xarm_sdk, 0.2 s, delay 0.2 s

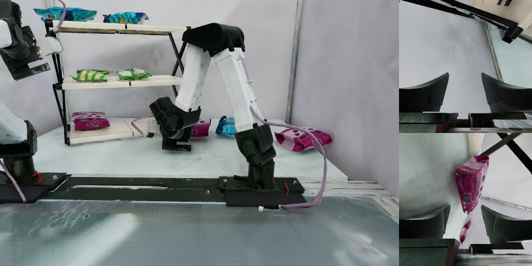R 340 -107 47, 93 -9 -35, 34 -5 94, 84. L 232 431 303, 89 36 -27, -11 -41 -91, 84. Camera -605 -178 324, 96 4 -28, 4 -100 0
right.set_servo_cartesian([340.4, -106.6, 47.0, 110.3, -1.1, 84.1])
right.set_gripper_position(846)
left.set_servo_cartesian([232.1, 431.2, 303.5, -106.8, -19.0, -62.7])
left.set_gripper_position(849)

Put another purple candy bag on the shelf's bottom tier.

right.set_servo_cartesian([364.9, -105.4, 41.2, 111.6, -1.0, 85.1])
right.set_gripper_position(850)
left.set_servo_cartesian([232.2, 431.2, 303.7, -106.8, -19.0, -62.7])
left.set_gripper_position(850)
